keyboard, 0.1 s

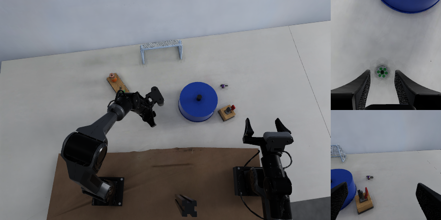R 341 779 221, 1 27 96, 100 1 -1, 100. L -74 936 315, 27 95 14, 46 0 -89, 37. Camera 991, -1 95 33, 100 1 0

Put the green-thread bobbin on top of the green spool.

-
